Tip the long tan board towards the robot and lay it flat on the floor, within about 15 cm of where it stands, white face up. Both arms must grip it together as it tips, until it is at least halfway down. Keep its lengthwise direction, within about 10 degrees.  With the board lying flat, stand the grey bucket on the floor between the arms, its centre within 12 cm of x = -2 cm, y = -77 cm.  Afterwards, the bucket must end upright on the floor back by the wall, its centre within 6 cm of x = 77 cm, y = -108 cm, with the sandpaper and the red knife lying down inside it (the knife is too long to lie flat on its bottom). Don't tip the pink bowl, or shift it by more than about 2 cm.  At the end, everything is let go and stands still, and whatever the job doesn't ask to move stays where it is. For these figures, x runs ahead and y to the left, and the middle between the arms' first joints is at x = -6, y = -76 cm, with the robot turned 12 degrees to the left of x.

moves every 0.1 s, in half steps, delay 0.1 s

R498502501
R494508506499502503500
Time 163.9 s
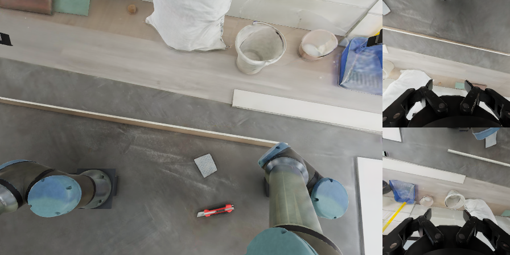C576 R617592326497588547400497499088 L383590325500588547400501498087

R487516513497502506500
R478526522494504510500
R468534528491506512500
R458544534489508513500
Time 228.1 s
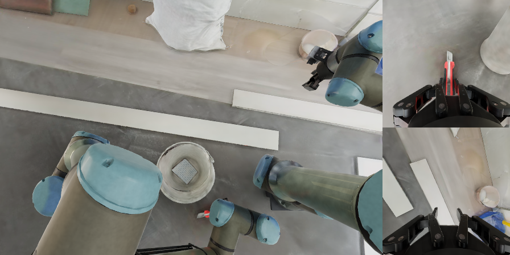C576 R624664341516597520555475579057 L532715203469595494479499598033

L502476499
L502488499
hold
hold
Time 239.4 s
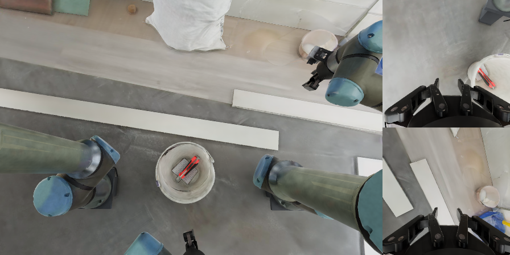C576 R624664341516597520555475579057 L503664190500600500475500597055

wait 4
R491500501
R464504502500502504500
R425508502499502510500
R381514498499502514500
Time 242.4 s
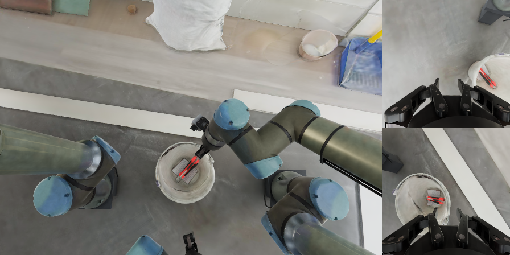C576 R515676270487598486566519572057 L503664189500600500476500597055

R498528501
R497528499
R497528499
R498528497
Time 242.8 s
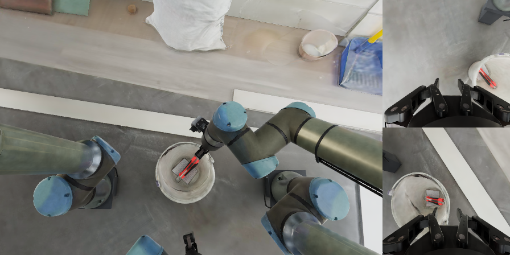C576 R515681270487598486566519572057 L503664189500600500476500597055

R498526497
R497526495
R498518497
R499518498
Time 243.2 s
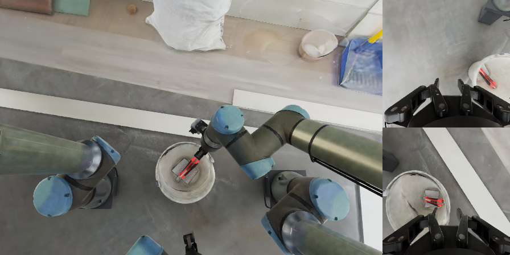C576 R514684270487598486566519572057 L503664189500600500476500597055

R497516499
R496518498
R498516497
R498516497
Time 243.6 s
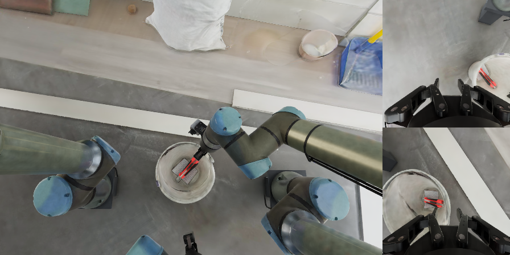C576 R514687270487598486566519572057 L503664189500600500476500597055

R499516498
R499514498
R499512498
R499512498
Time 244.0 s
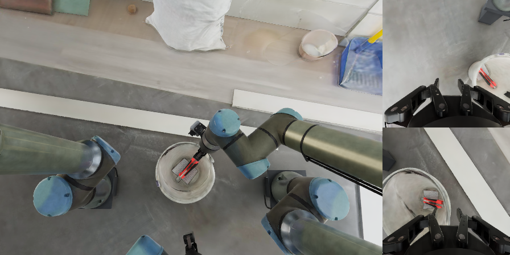C576 R514690269487598486566519572057 L503664189500600500476500597055

R499512498
R499510498
R499508498
R499508498
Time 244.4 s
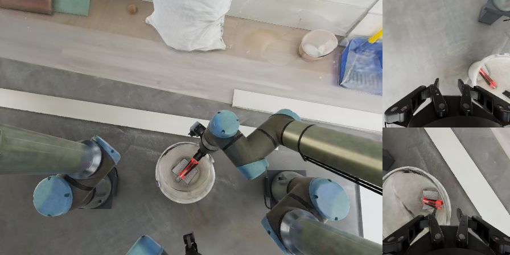C576 R513692269487598486566519572057 L503664189500600500476500597055

R499506498
R499506498
R499506498
R500508500
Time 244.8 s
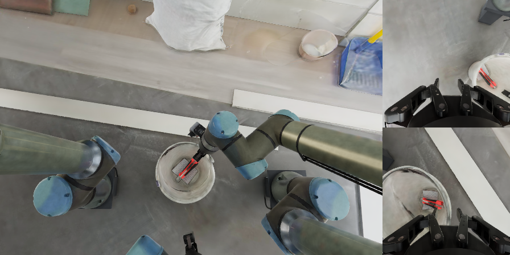C576 R513692269487598486566519572057 L503664189500600500476500597055

R500508500
R500506500
R499506498
R499506498
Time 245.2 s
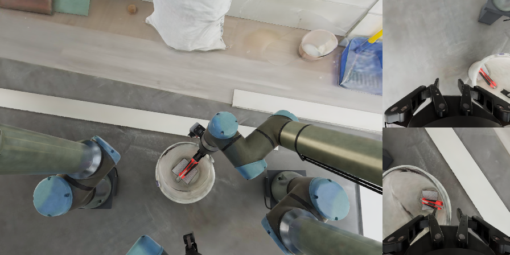C576 R513694269487598486566519572057 L503664189500600500476500597055

R499508498
R500506500
R500506500
R500504500
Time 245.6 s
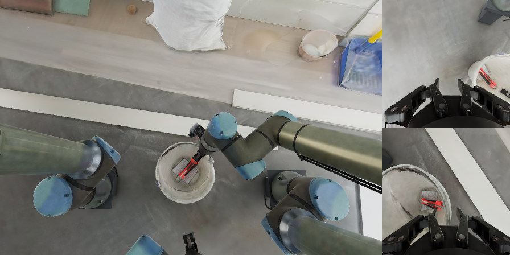C576 R513694268487598486566519572057 L503664189500600500476500597055

hold
hold
hold
R500500500500500500460
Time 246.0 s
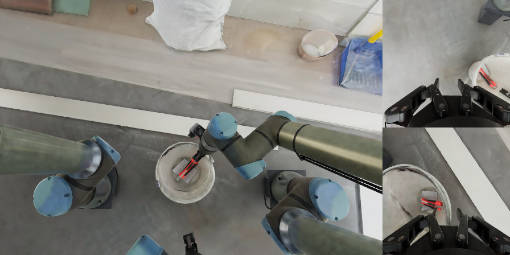C576 R513695268487598486566519572057 L503664189500600500476500597055

R500500500500500500460
R500498500500500500460
R500498500500500500462
R500494500500500500477
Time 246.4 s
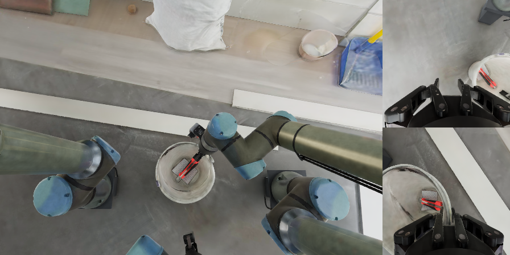C576 R513695268487598486566519572014 L503664189500600500476500597055

R498492501500500500487
R500482500500500500494
R501476502500500500495
R501468502505500497495
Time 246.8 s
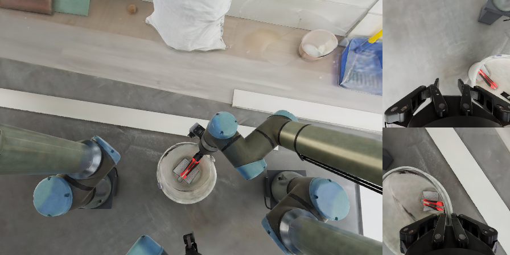C576 R513693268487598485566519572006 L503664189500600500476500597055

R498468504509500492495
R498466504513500490495
R499466503511500491495
R499466503511500491495
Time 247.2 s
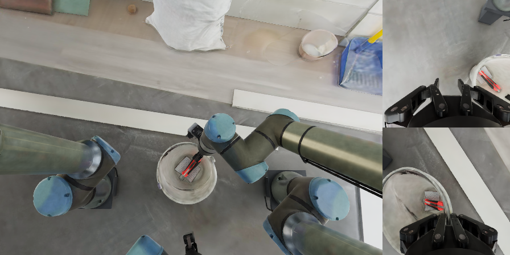C576 R513688268492599490567513573006 L503664189500600500476500597055

R499466503511500491495
R499466503511500491495
R499464503511500491495
R499464503511500491495
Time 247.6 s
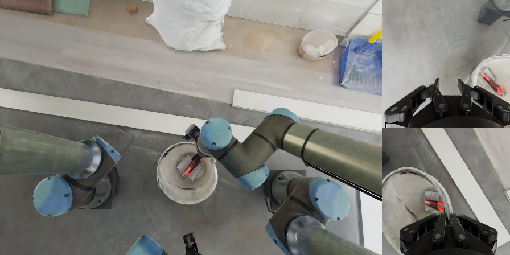C576 R514681268498600498568503574006 L503664189500600500476500597055

R498464504511500491495
R499466503511500491495
R498466504511500491495
R499466503513500490495
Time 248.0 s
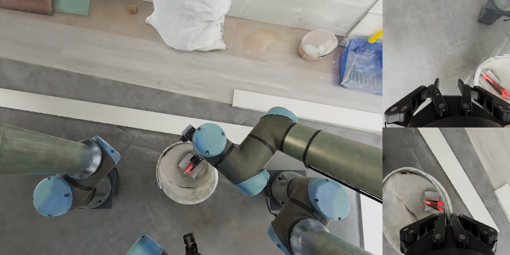C576 R514676269504600503568495574006 L503664189500600500476500597055

R499464503513500490495
R498464501513500490495
R499464503511500491495
R499476503506500494495
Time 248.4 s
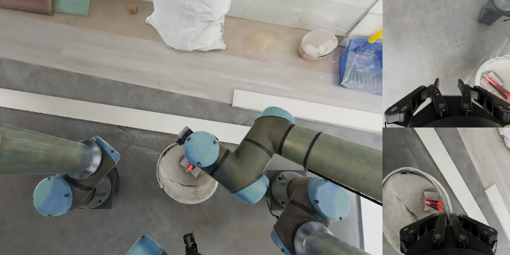C576 R514670269511599512567484573006 L503664189500600500476500597055

R499488503
hold
hold
hold
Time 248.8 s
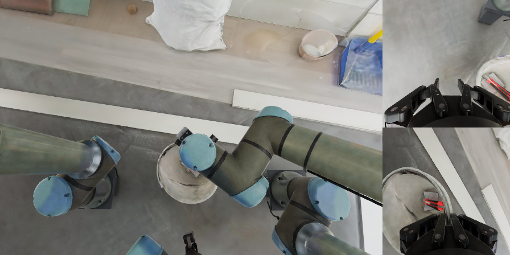C576 R514668269512598512567483573006 L503664189500600500476500597055

hold
hold
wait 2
R499498510500504500495
R498496536500516500495
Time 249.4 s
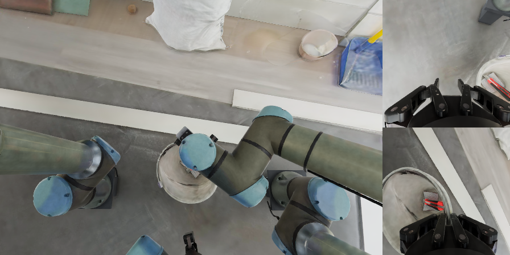C576 R514668269512599512567483572006 L503664189500600500476500597055

R500492574501534502495
R504490618499554503495
R517488655499572503495
R534488689498586501495
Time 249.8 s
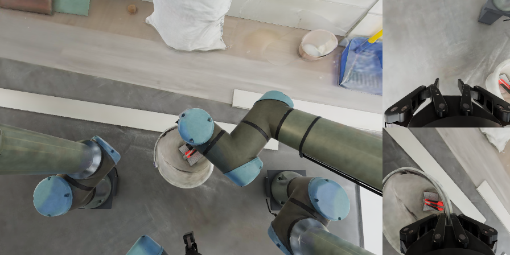C576 R514666288513599508585484550006 L503664189500600500476500597055

R560488713498596501495
R590492732499606503495
R625496740499612503495
R659500738500616500495
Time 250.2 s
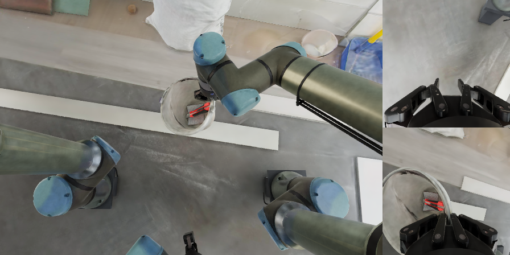C576 R526665323515599500599485498006 L503664189500600500476500597055

R692504728497616499495
R720508709497616499495
R739514682497610499495
R745516648499604498495
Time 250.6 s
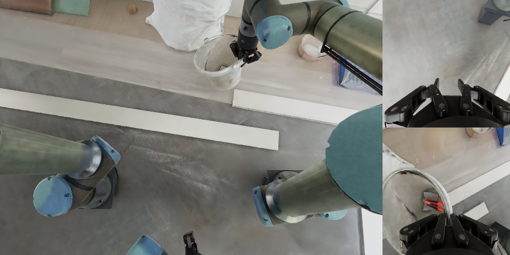C576 R561665364511599489572485432006 L503664189500600500476500597055

R740518616499594498495
R722516585497584499495
R690516558497568499495
R644514536497552499495
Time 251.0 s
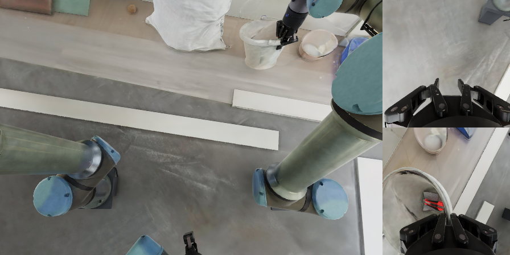C576 R608668386503599484518483403006 L503664189500600500476500597055

R589510517497530499495
R539504507498514501495
R509500499
R498500501
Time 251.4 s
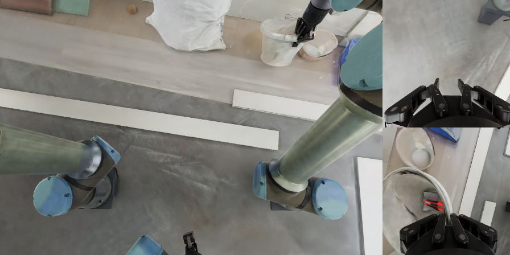C576 R619670388501598482505482402006 L503664189500600500476500597055

hold
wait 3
R500512500507500500495
R500524500514500501495
R501532502519500501495
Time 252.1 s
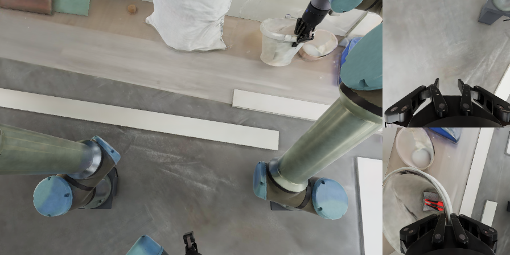C576 R618672388500599486504486401006 L503664189500600500476500597055

R502528503521500499495
R502526503519500501495
R503526501519500501495
R504526502517500502495
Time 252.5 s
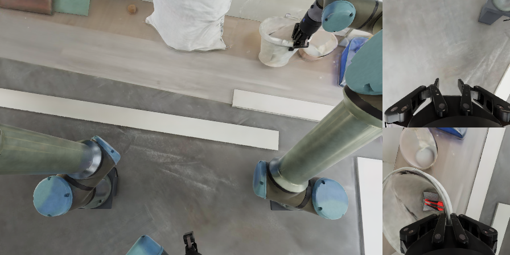C576 R619678389500600498504498400006 L503664189500600500476500597055

R502530503519500501495
R503528505520500502495
R502524503519500501495
R504524502519500501495
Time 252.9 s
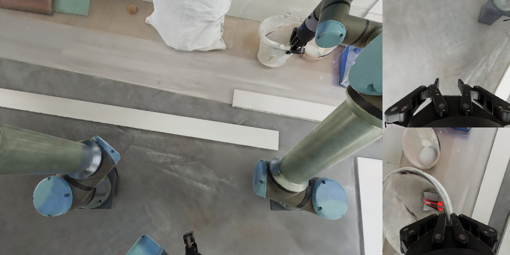C576 R619683389499600508504508400006 L503664189500600500476500597055

R502526503519500501495
R502530503520500502495
R502530503520500502495
R501530502517500502495
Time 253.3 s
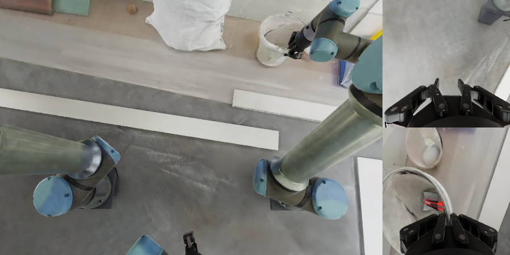C576 R619688390498598520504520402006 L503664189500600500476500597055

R503524501512500500495
R501520502
R503516501
R501512502
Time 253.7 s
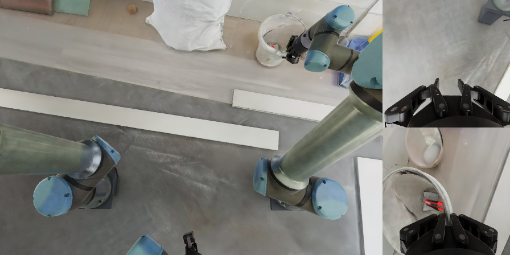C576 R619692390498597526504526403006 L503664189500600500476500597055

R500506500
R500504500
R500502500500500500540
R500500500500500500540
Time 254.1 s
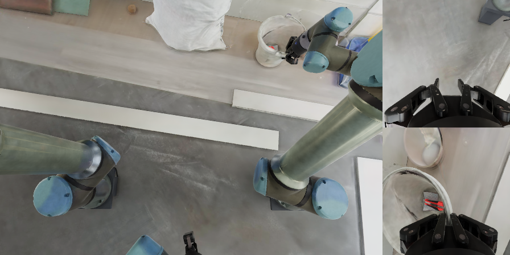C576 R619693390498597526504526403006 L503664189500600500476500597055

R500500500500500500540
R500500500500500500537
R500500500500500500525
R500500500500500500513
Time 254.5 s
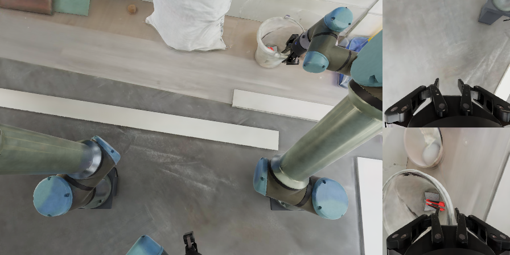C576 R619693390498597526504526403050 L503664189500600500476500597055

R501488497
R500476493
R501466490
R501466490
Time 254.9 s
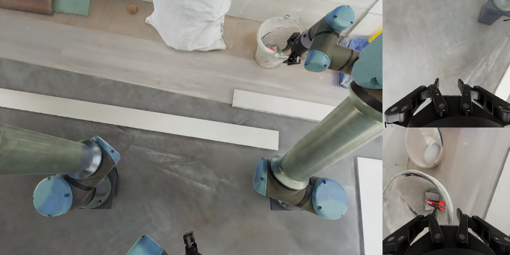C576 R619691389498597526504526403057 L503664189500600500476500597055

R502468492
R502472492
R502472492
R501470490
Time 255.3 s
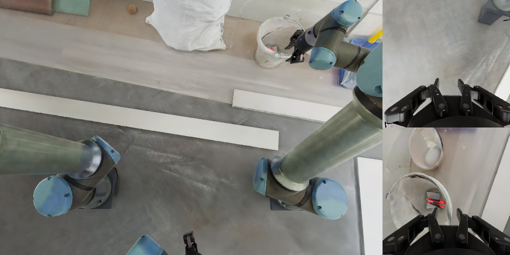C576 R620685388498597526504526403057 L503664189500600500476500597055

R501468490
R501468490
R502468492
R500472493
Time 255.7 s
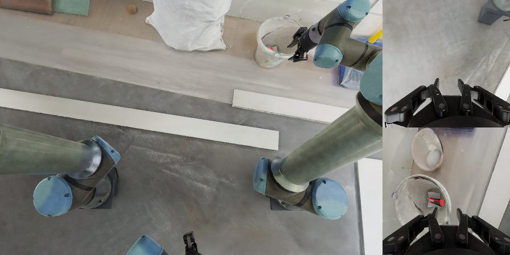C576 R620680386498597526504526403057 L503664189500600500476500597055

R500472493
R500468493
R502464492
R503464494
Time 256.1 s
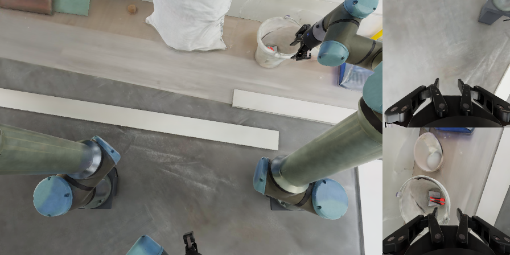C576 R620674385498597526504526403057 L503664189500600500476500597055

R503466494
R501472495
R502482496
R502492499
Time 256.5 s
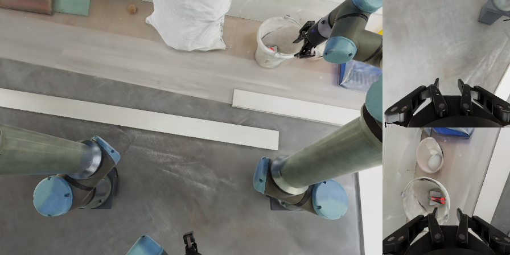C576 R620670383498597526504526403057 L503664189500600500476500597055

hold
hold
hold
hold
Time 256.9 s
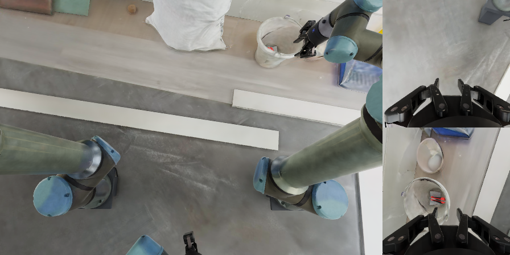C576 R620669383498597526504526403057 L503664189500600500476500597055

hold
hold
hold
hold
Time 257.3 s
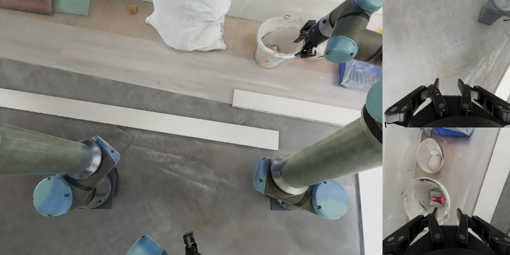C576 R620669383498597526504526403057 L503664189500600500476500597055

hold
hold
hold
hold
